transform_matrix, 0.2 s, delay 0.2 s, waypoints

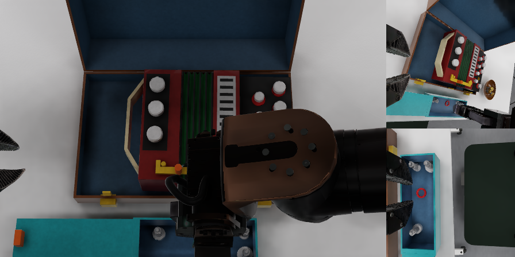R 313 -9 63, 0 0 -100, -2 100 0, 26. L 380 248 155, 23 -70 -68, -95 -32 1, 29. Camera 159 0 861, 36 2 -93, 3 -100 -1
right matrix: -1.000 -0.022 0.003 0.313 -0.022 1.000 0.001 -0.009 -0.003 0.001 -1.000 0.063; gripper: 0.026
left matrix: 0.223 -0.947 0.233 0.380 -0.642 -0.322 -0.695 0.248 0.733 0.006 -0.680 0.155; gripper: 0.029

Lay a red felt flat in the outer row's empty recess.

right matrix: -1.000 -0.025 -0.001 0.312 -0.025 1.000 -0.002 -0.009 0.001 -0.002 -1.000 0.033
left matrix: 0.230 -0.944 0.236 0.380 -0.644 -0.330 -0.691 0.248 0.730 0.007 -0.684 0.155; gripper: 0.030
